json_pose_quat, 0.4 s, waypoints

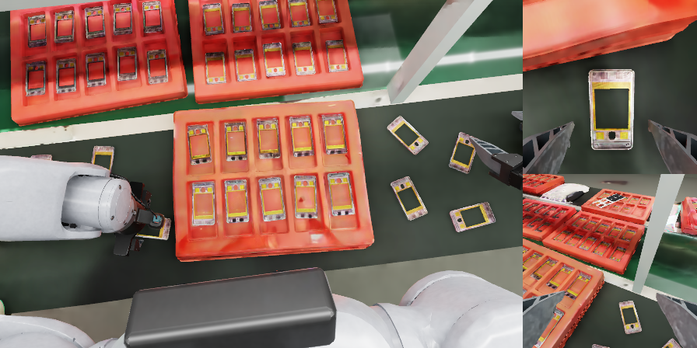R 249 -396 323, 74 32 -59, 39 -92 -1, 82. L 219 227 45, 0 0 -100, -97 25 0, 66. Camera 88 -18 831, 26 -3 -97, -12 -99 0
{"right": {"position": [0.249, -0.396, 0.323], "rotation": [0.094, -0.874, -0.175, -0.444], "gripper": 0.082}, "left": {"position": [0.219, 0.227, 0.045], "rotation": [0.002, -0.611, 0.792, 0.000], "gripper": 0.066}}

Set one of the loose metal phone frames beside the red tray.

{"left": {"position": [0.217, 0.228, 0.015], "rotation": [0.001, -0.611, 0.792, 0.002]}}
